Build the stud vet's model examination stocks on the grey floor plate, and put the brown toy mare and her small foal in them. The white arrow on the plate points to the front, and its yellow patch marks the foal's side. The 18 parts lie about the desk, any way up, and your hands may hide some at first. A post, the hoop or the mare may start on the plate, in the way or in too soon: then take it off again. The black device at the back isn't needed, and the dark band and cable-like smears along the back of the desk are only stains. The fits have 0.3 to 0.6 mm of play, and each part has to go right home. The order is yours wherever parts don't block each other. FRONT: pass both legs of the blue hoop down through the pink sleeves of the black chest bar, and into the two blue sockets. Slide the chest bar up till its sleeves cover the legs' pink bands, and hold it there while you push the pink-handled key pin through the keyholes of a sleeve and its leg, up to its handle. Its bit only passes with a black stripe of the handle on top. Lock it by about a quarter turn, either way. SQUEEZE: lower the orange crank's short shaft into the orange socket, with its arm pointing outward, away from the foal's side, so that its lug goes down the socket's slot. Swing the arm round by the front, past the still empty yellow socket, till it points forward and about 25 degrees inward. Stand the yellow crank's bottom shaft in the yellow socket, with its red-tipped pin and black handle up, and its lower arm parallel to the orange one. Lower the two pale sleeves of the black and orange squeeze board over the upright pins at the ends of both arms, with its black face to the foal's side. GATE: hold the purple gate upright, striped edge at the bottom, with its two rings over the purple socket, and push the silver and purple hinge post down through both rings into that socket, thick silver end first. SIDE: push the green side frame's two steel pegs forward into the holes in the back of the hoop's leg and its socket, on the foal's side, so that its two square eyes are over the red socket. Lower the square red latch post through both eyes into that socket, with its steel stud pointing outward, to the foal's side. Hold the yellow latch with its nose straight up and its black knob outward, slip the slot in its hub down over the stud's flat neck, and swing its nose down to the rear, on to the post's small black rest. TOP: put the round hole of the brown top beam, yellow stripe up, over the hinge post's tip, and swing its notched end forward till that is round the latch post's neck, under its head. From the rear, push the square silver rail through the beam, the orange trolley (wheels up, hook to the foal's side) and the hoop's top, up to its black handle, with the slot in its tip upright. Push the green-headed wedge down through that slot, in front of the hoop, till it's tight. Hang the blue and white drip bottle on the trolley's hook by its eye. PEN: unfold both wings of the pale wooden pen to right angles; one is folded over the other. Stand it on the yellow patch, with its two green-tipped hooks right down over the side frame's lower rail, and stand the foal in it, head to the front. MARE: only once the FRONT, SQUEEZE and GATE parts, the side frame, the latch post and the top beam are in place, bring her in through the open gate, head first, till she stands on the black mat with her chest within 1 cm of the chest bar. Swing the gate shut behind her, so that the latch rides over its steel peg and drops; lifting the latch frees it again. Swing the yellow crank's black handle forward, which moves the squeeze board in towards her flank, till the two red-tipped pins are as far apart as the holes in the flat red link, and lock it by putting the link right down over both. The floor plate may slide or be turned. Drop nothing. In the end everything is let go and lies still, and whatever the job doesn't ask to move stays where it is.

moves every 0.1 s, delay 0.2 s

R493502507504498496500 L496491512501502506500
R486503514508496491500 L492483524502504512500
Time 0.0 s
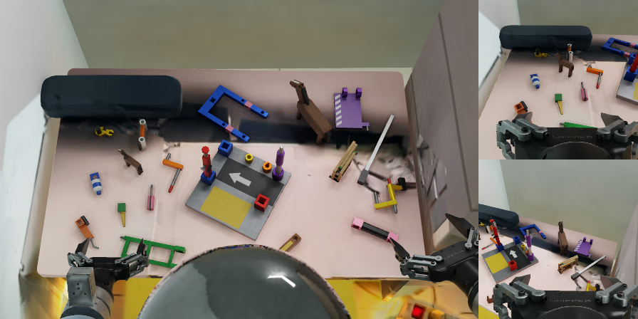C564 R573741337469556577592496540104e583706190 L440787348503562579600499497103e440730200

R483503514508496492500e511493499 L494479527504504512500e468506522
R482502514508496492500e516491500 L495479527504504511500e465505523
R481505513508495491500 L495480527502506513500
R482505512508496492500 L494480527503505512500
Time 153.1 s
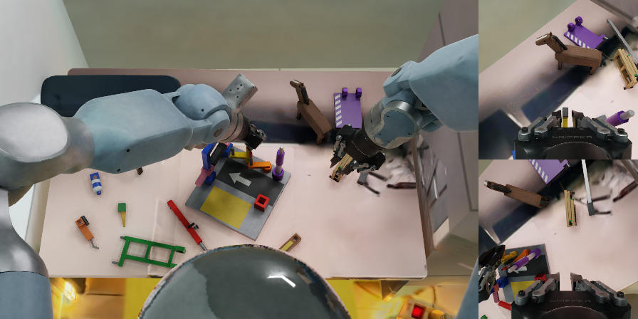C564 R545761370474596506575524438017e578607325 L513784400537587532567499426019e430664328

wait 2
L494488496
L488475492
L490463494500501500507
L495459494500501500507
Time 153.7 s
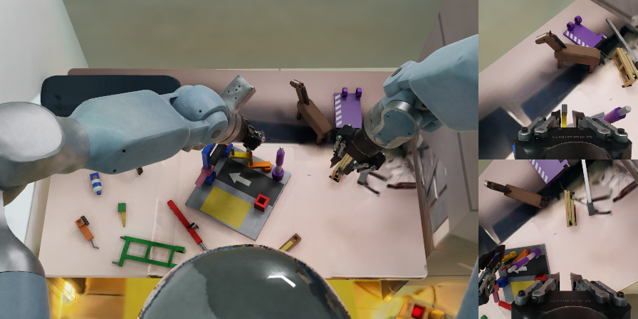C564 R545761370474596506575524438017e578607325 L510780398537587532567499426019e427660327

L496454497501505501505
L493451500502509503500
L487466504503513505500
L482485504503517506500
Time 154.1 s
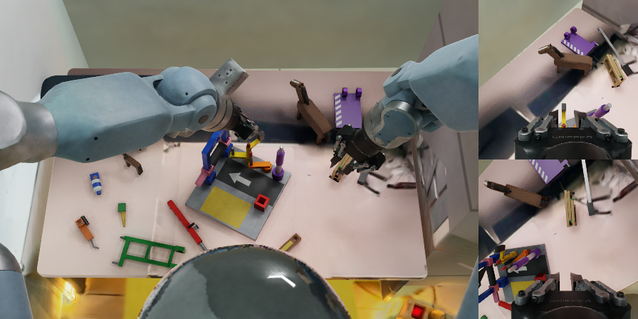C564 R545761370474596506575524438017e578607325 L508763396537588530562501422025e421649326

L477499504503517507500e508479499
L478499507504516507500e509481500
L478499506504517508500
L478499506503517507500
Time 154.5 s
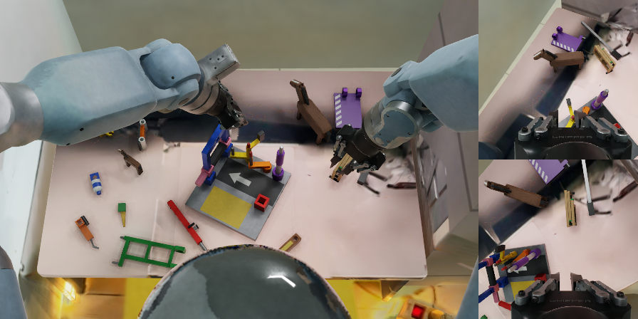C564 R545761370474596506575524438017e578607325 L500759396536590524536510407025e422639325

L479499506503517507500
L478499506504517507500
L479499506504517507500e498500499
L479500506504517507500e496503499
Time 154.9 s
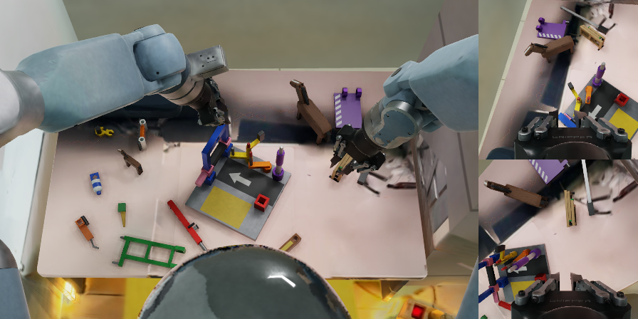C564 R545761370474596506575524438017e578607325 L494759397534592519513515402025e424636325

L482499506503516505500
L481499504503516506500
L479499506504517507500
L480499505504517507500e499501500
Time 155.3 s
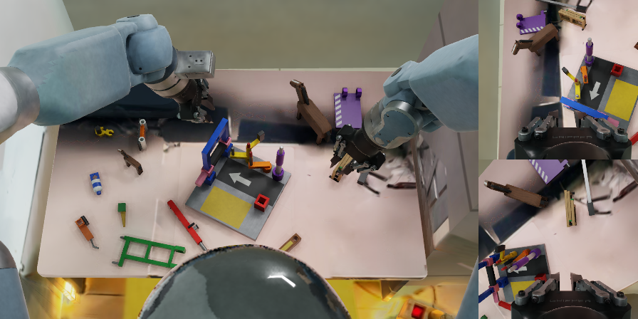C564 R545761370474596506575524438017e578607325 L485759398529595515482520404025e424636325

L479499505503517507500e496503500
L482499504503516506500
L482499506503516506500
L480499505503517507500
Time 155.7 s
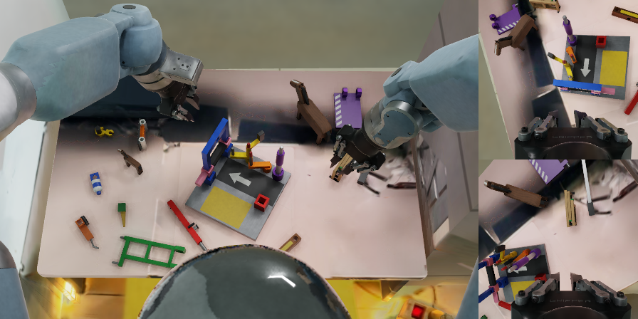C564 R545761370474596506575524438017e578607325 L478759399524596512459522411025e424635324

L479498506504517507500e496501499
L480499505504517507500e493503499
L482499504503517505500
L483499503503517506500
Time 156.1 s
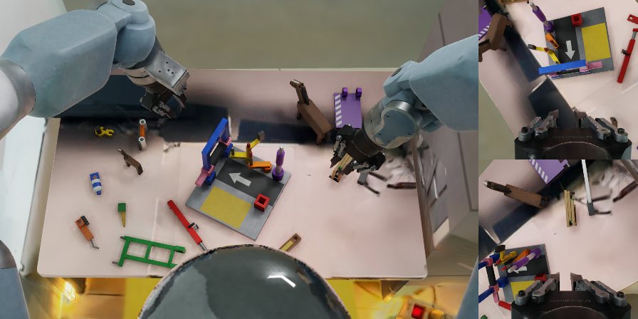C564 R545761370474596506575524438017e578607325 L470759400517598512435520426025e424635324

L479499505503516507500
L480499505503517507500
L480499506504517506500e492501498
L480498505504517506500e489502497
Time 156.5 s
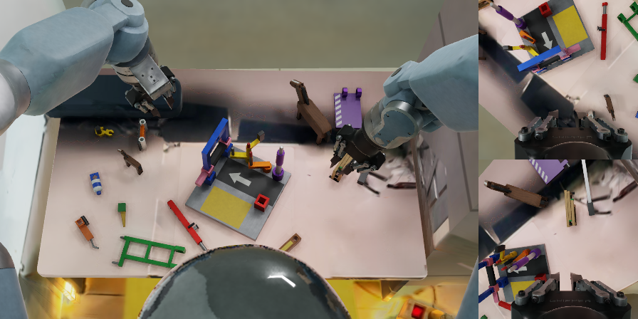C564 R545761370474596506575524438017e578607325 L463759401511599511417515447025e423635324

L483499503503517505500
L485500501503517506500
L481500502503517507500
L480500502503517507500e492499497
